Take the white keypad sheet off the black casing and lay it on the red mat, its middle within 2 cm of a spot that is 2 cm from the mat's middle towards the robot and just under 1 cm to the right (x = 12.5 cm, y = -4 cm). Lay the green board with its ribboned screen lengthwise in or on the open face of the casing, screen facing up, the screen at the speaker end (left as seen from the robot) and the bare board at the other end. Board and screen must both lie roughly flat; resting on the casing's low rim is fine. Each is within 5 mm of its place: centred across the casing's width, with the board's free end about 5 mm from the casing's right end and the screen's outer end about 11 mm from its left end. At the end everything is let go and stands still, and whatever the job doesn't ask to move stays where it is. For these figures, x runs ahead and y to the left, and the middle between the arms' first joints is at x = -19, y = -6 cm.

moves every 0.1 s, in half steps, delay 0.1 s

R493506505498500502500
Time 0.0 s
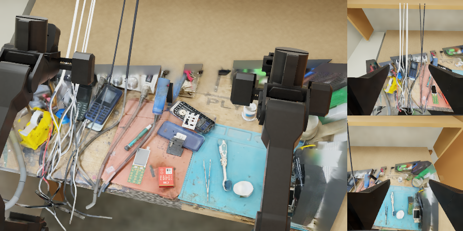C556 R556735429515566574598499482085 L441738447513567573599499484087

R471522516491496509500
R441544530483494518500
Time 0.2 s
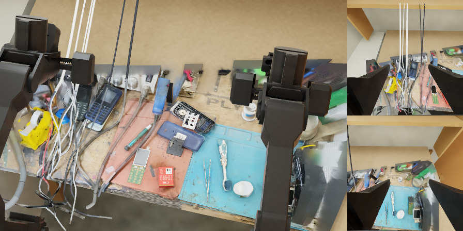C556 R554737430513568572598500482085 L441738447513567573599499484086

R412564538474492525500
R383582538465492529500
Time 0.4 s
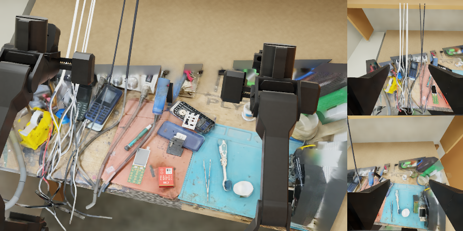C556 R546743434506574567599507484085 L441738447513567573599499484086

R363596529458492528500
R342610514452494523500
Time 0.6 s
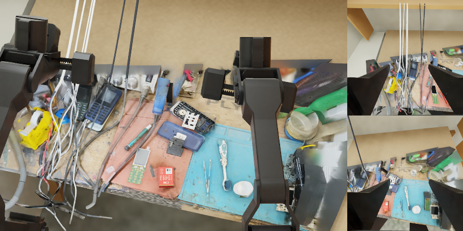C556 R532753437496583555598514485085 L441738447512567573599499484086

R335616493449496517500
R336618473448498511500
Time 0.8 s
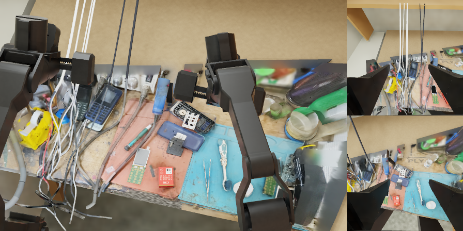C556 R515764436490591540597517484085 L441738447512567573599499484086

R345616454449500503500
R359608438454502495500
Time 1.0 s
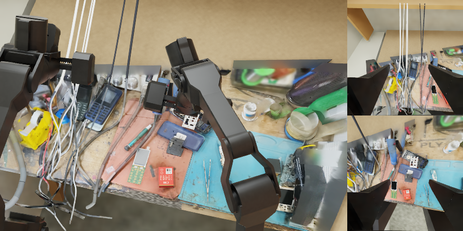C556 R500777432490597523597515481085 L441738447512567573599499484086

R381596430461502488500
R408580434469502488500
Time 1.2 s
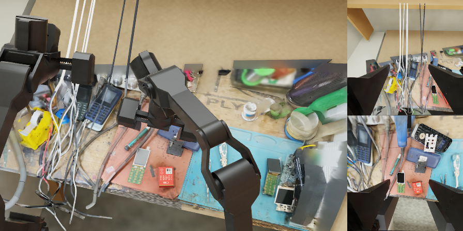C556 R487787424494599509597508479085 L441738447512567573599499484086

R435558446477502489500
R462534466487502492500
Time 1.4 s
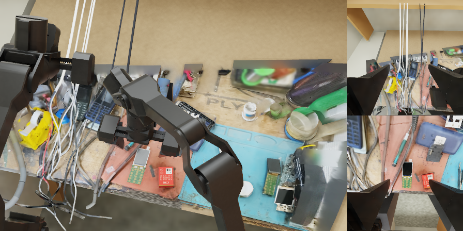C556 R480793418499600501598502478085 L441738447512567573599499484086

R486514488
hold
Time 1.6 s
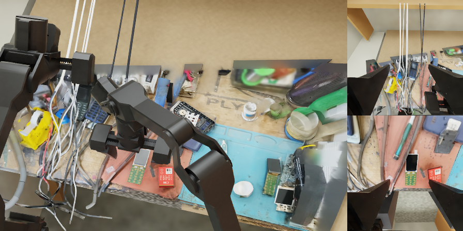C556 R478795416500600498597500477085 L441738447512567573599499484086

hold
hold
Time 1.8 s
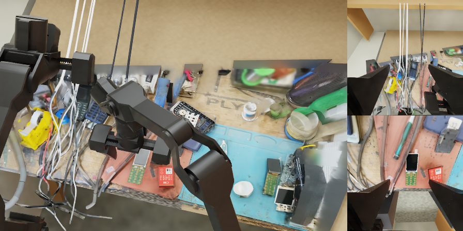C556 R478795416500600498597500477085 L441738447512567573599499484086

hold
hold
R502504500500500500460
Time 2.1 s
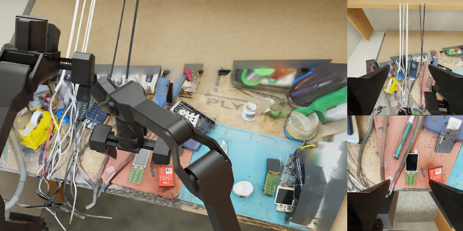C556 R478795416500600498597500477085 L441738447512567573599499484086

R504508501500500500460
R506510499500500500470
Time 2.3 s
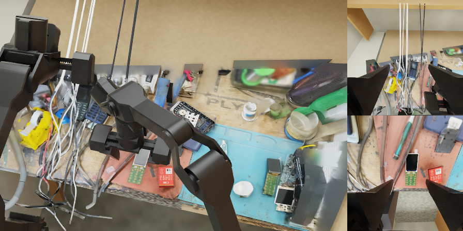C556 R479796416500600498597499477050 L441738447512567573599499484086

R506510499500500500492
R504512499500500502509
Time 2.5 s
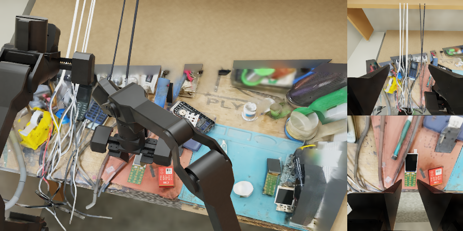C556 R479797416500600498597499477044 L441738447512567573599499484086

R504512499
R502516498
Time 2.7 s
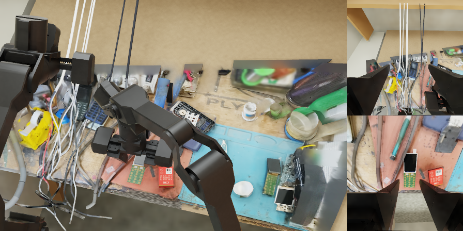C556 R480798416500600498597500477041 L441738447512567573599499484086

R502518498
R500522500
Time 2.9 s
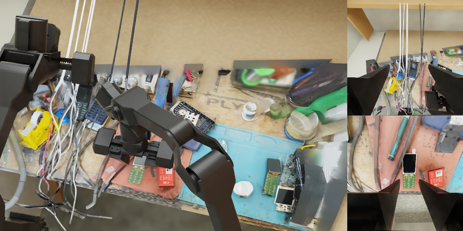C556 R480800416500600499597500477041 L441738447512567573599499484086

R500524500
R500520500
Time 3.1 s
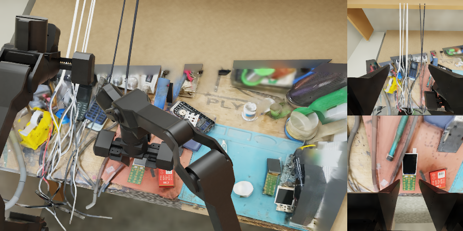C556 R480802416500600499597500477041 L441738447513567573599499484086

R500516500
R500514500
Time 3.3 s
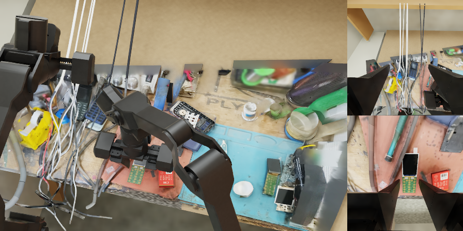C556 R480804416500600499597500477041 L441738447513567573599499484086

R500512500
R500508500
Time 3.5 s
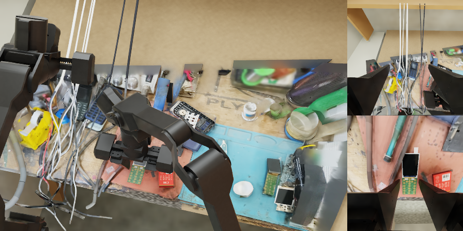C556 R480805416500600499597500477041 L441738447512567573599499484086

hold
R500502500500500498484
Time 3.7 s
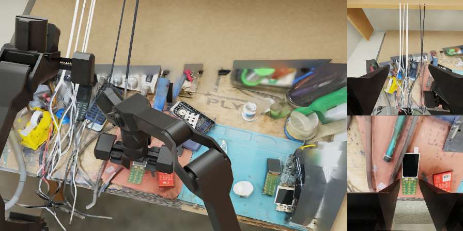C556 R480805416499600499597500477041 L441738447512567573599499484086

R500504500500500498484
R500502500500500500492
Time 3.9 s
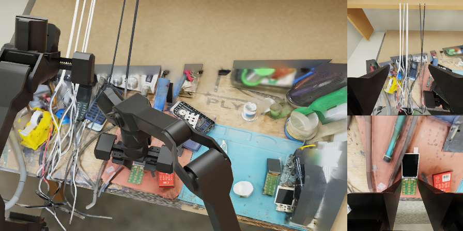C556 R480805416500600499597500477031 L441738447512567573599499484086

R500502498500500500495
R500504498500500500495
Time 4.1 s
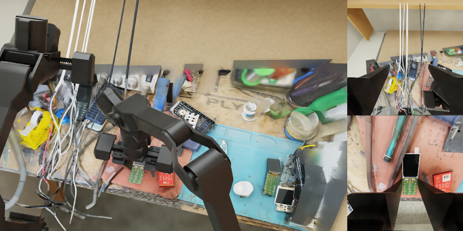C556 R480805416500600499597500477031 L441738447512567573599499484086

R500502498500500500495
R500498498497500495505
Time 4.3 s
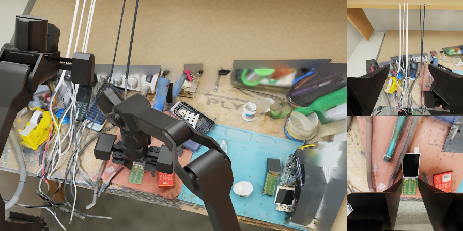C556 R480805416499600499597500477031 L441738447512567573599499484086

R500492498495500493500
R507492493492500489500
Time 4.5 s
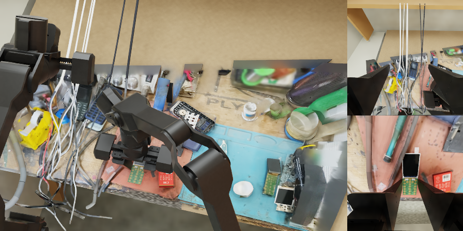C556 R480805416502600497597498477031 L441738447512567573599499484086

R514492490490500486500
R511496493493500491500
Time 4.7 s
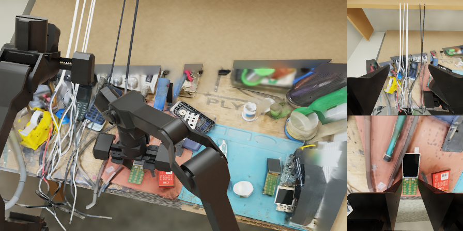C556 R481804415506600494597493477031 L441738447512567573599499484086

R505490497500500500500
R498482500503500505500
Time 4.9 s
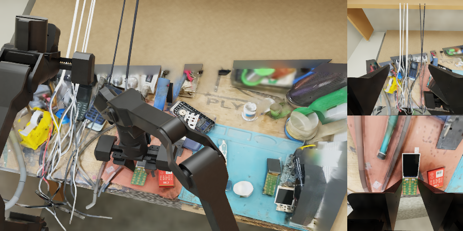C556 R482804415507599493597491477031 L441738447512567573599499484086

R498476500505500507500
R500476500505500507500
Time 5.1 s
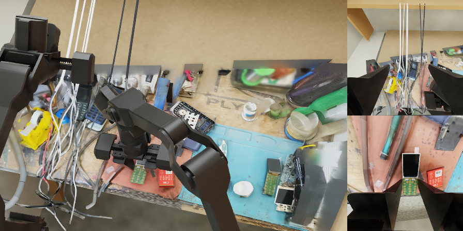C556 R482801415505600495597494477031 L441738447512567573599499484086

R502476500503486505500
R500478502503472505500
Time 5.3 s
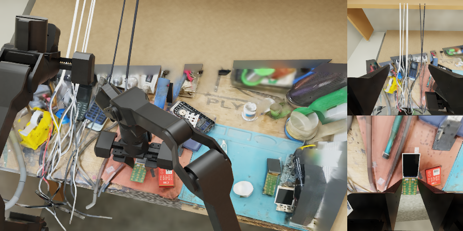C556 R482799415503600496598496479031 L441738447512567573599499484086

R498476500505464505500
R500476500505466505500
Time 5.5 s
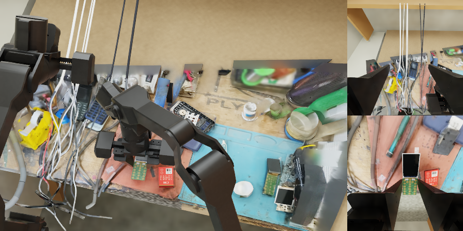C556 R482797415502600498600498492031 L441738447512567573599499484086

R498486498504438503500
R500494500502412498500
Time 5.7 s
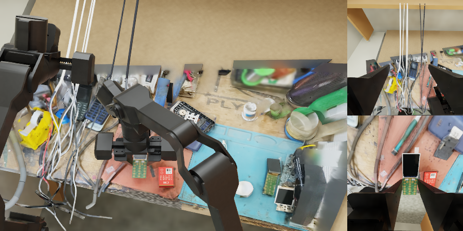C556 R482795415500600499600500508031 L441738447512567573599499484086

R500498500503398496500
R500498502503398496500
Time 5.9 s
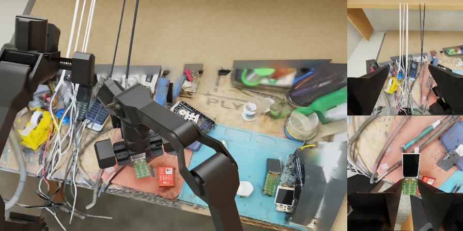C556 R482795415501600499590500544031 L441738447512567573599499484086

R500500500500438498500
R500498500500480500500
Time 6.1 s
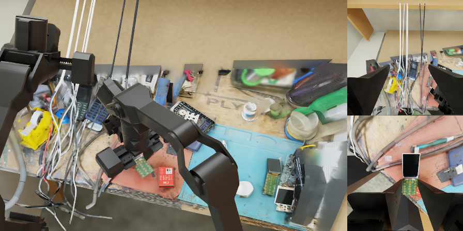C556 R481795415502600499573500568031 L441738447512567573599499484086

hold
hold
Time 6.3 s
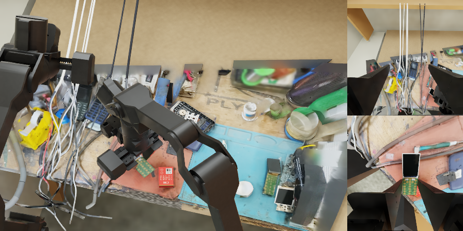C556 R481795415501600499575500566031 L441738447512567573599499484086

hold
hold
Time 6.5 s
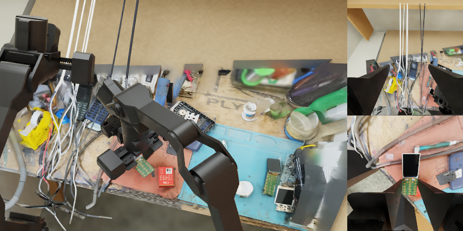C556 R481795415501600499575500566031 L441738447512567573599499484086

R506498503
R520496513500498498500
R541494526
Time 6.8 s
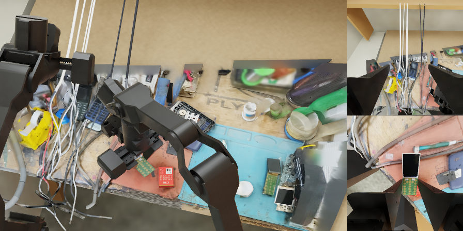C556 R483795416501600498575500566031 L441738447512567573599499484086

R563488539502496498500
R584488546502494498500
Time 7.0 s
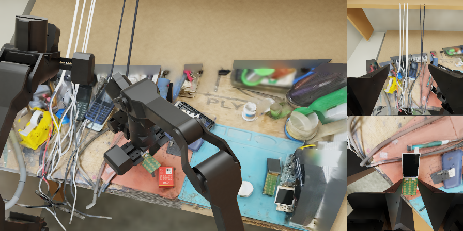C556 R488794419501600498574500567031 L441738447512567573599499484086

R602484551502492498500
R616482549500492498500
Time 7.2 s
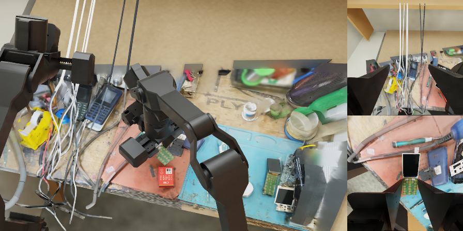C556 R498793425502600499573500569031 L441738447512567573599499484086

R627480542500490498500
R636480536502490498500
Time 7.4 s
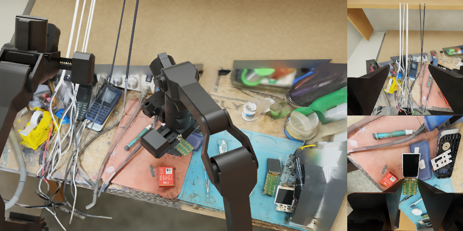C556 R511791429502600498571500571031 L441738447512567573599499484086

R642480524502490498500
R642480512500492498500
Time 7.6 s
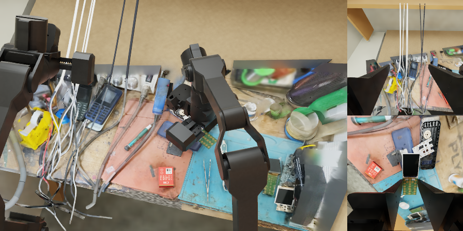C556 R525789432502600499568499573031 L441738447512567573599499484086

R637480501500492498500
R628482494500492498500
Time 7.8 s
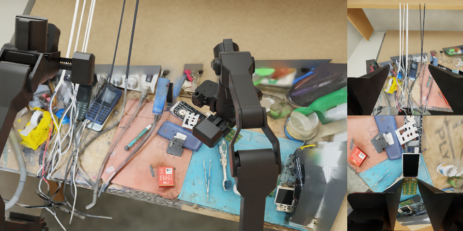C556 R539787432502600499567500575031 L441738447512567573599499484086

R617484486500492498500
R600484482500492498500
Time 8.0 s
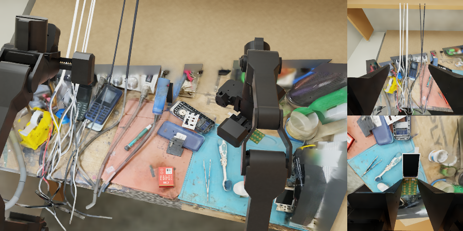C556 R551785431502600499564500577031 L441738447512567573599499484086

R582488479498494498500
R559490484
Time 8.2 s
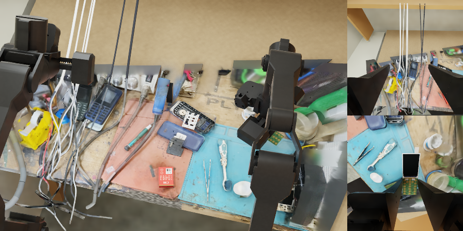C556 R560784429502600499562500578031 L441738447512567573599499484086

R534494491500498500500
R513498496
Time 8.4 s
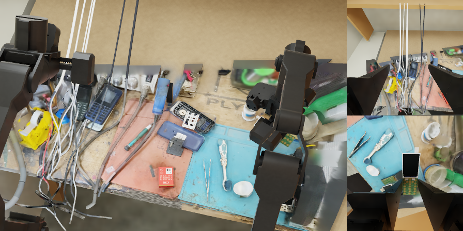C556 R564783428502600498562500578031 L441738447512567573599499484086

hold
hold
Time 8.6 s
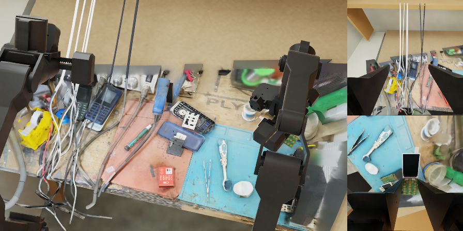C556 R564783428502600498562500578031 L441738447512567573599499484086

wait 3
L504502503
L515506508494502499500
L534514517486504496500
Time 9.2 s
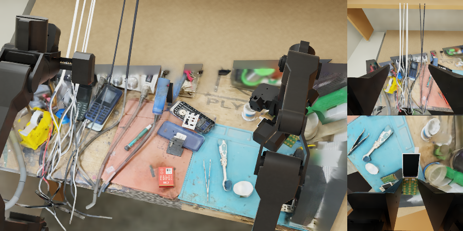C556 R564783428502600498562500579031 L442738447513568572599499483086

L551518525480506495500
L566528530475508494500
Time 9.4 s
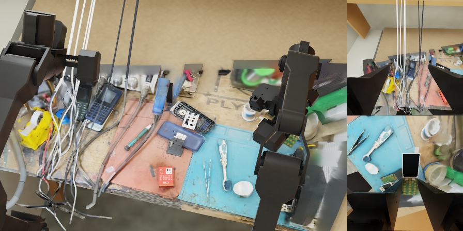C556 R564783428502600498562500579031 L447740450515573567598496482086

L580536532470508496500
L597546530466508497500
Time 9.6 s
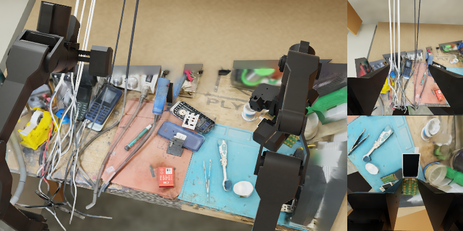C556 R564783428502600498562500579031 L455744453518579559598493480086

L607556525464508499500
L615568516463508503500
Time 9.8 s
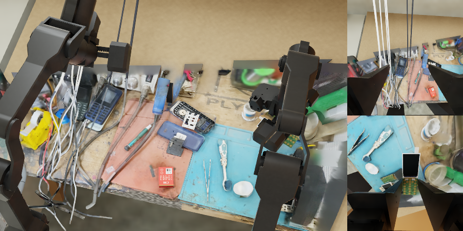C556 R564783428502600498562500579031 L465749456520586548597490478086

L618578507463508505500
L620588495462506509500
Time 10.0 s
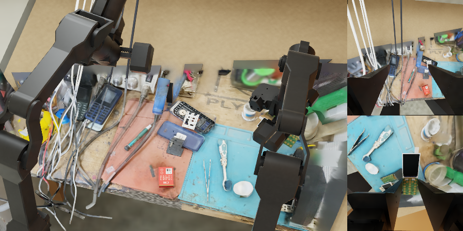C556 R564783428502600498562500579031 L477757456519591536597489476086

L616592482464506511500
L609592471468506514500
